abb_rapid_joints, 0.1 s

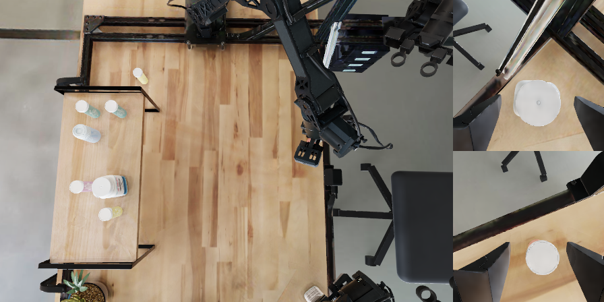R joints 37 121 87 -36 -11 -28, -321 -106 50, -37 15 -92, 38 93 -1, 54. L joints -51 103 71 -55 24 83, -309 325 82, -26 32 -91, 74 67 2, 70. Camera -65 21 730, 0 -13 -99, -100 -1 0
T_ROB_R: MoveAbsJ [36.9,121.2,87.4,-35.8,-11.3,-28.1], vmax, fine, tool0;
T_ROB_R: g_MoveTo 53.8;
T_ROB_L: MoveAbsJ [-51.2,103.5,70.9,-55.3,24.1,82.6], vmax, fine, tool0;
T_ROB_L: g_MoveTo 69.6;

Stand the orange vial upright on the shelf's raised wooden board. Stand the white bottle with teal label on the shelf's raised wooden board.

T_ROB_R: MoveAbsJ [36.9,121.6,87.1,-35.0,-11.3,-28.0], vmax, fine, tool0;
T_ROB_R: g_MoveTo 11.6;
T_ROB_L: MoveAbsJ [-51.5,103.8,70.5,-54.5,24.1,82.3], vmax, fine, tool0;
T_ROB_L: g_MoveTo 28.1;
